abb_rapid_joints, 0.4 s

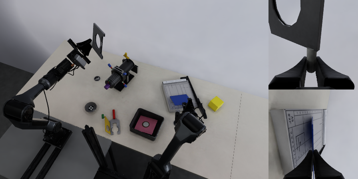R joints -26 117 -46 -73 -55 -62, 427 -332 93, 77 44 -45, 40 22 89, 1. L joints 4 67 -43 39 -49 37, 366 203 461, 84 -44 31, 16 -35 -92, 15. Camera -275 -278 1154, 54 21 -82, 36 -93 0
T_ROB_R: MoveAbsJ [-25.6,117.0,-46.1,-72.8,-54.6,-62.4], vmax, fine, tool0;
T_ROB_R: g_MoveTo 1.3;
T_ROB_L: MoveAbsJ [4.3,67.4,-43.4,39.5,-48.6,37.5], vmax, fine, tool0;
T_ROB_L: g_MoveTo 15.0;

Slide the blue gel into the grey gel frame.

T_ROB_R: MoveAbsJ [-21.2,99.8,-40.5,-72.8,-46.8,-49.4], vmax, fine, tool0;
T_ROB_R: g_MoveTo 0.0;
T_ROB_L: g_MoveTo 0.0;
